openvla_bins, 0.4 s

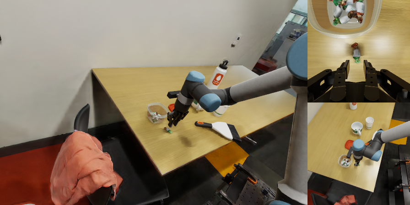R 103 110 963, -29 78 56, 80 -12 59, 29. Camera 661, 29 -78 -56

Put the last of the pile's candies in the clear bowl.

128 128 128 128 128 128 86
